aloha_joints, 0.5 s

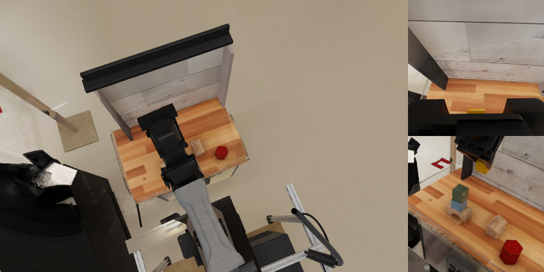R joints 4 63 42 -21 0 0, 301 22 147, 74 6 -67, 7 -100 0, 25. Camera 56 1 975, 25 -9 -96, -36 -93 0
[0.075, 1.108, 0.740, -0.374, 0.001, 0.004, 0.34]

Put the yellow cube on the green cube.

[0.190, 1.029, 0.651, -0.510, 0.032, 0.043, 0.00]
